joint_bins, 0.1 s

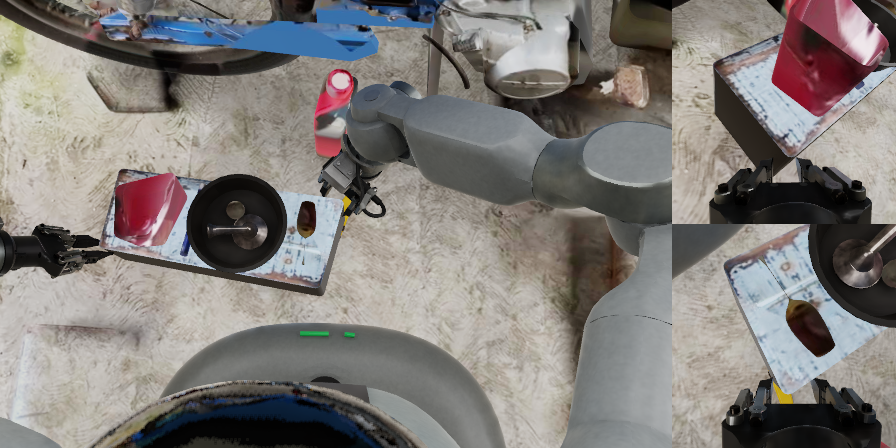R joints 11 75 -86 69 3 1 -49, 418 11 120, -13 20 -97, 60 80 9, 42. L joints 22 -19 69 -66 -64 -12 41, 317 400 103, 23 -58 -78, -71 -65 27, 25. Camera 115 -12 1264, 23 2 -97, 7 -100 0

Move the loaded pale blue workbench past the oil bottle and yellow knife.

128 129 129 128 128 128 128 99 128 128 128 130 128 128 131 46
